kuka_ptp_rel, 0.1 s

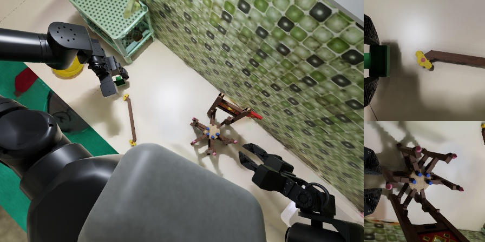R joints -6 -68 20 -146 -3 32 61, 301 -115 194, 10 56 -82, 92 26 29, 18. L joints 113 76 71 -123 -25 0 -48, 201 450 35, 1 0 -100, -87 49 0, 45. Camera 160 37 851, 11 10 -99, 67 -74 0

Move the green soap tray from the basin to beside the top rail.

R: GRIP(18.6)
L: PTP_REL {A1 0.53, A2 0.04, A3 -0.83, A4 -1.78, A5 -2.28, A6 2.94, A7 0.23}
L: GRIP(0.0)
